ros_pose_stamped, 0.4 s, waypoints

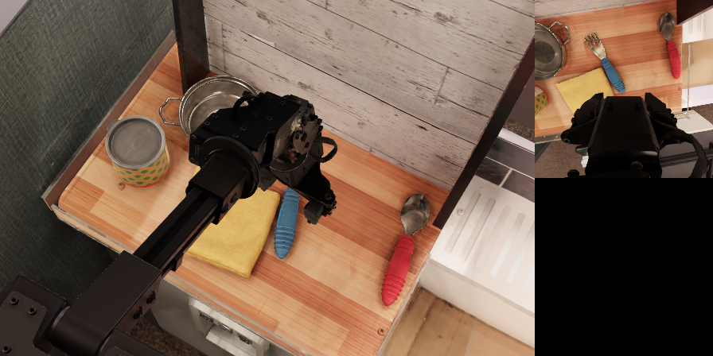R 295 -6 125, 7 -8 -99, -13 -99 8, 50. Camera 26 -142 835, 35 21 -91, 53 -85 0
pose: {position: {x: 0.2946, y: -0.0059, z: 0.1248}, orientation: {x: 0.996, y: -0.062, z: 0.039, w: 0.040}}
gripper: {position: 0.0500}

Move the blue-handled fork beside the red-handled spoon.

pose: {position: {x: 0.3009, y: -0.0007, z: 0.0981}, orientation: {x: 0.998, y: 0.037, z: 0.026, w: -0.032}}
gripper: {position: 0.0314}
